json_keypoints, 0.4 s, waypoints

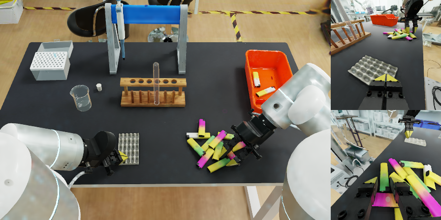R 542 -193 18, -34 64 -68, 89 46 -1, 31. L 550 138 20, 31 -64 -71, -90 -43 -1, 0. Camera 66 24 859, 63 -2 -78, -2 -100 1
{"right": {"points": [583.1, -269.8, 100.2, 519.1, -204.5, 18.3, 564.7, -180.6, 17.9]}, "left": {"points": [512.6, 214.9, 105.2, 540.5, 134.1, 20.4, 558.6, 142.6, 20.6]}}

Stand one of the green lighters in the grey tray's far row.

{"right": {"points": [584.9, -269.6, 102.0, 528.4, -200.1, 20.5, 556.8, -185.1, 20.0]}, "left": {"points": [513.0, 215.3, 105.1, 540.4, 134.1, 20.6, 558.5, 142.7, 20.6]}}
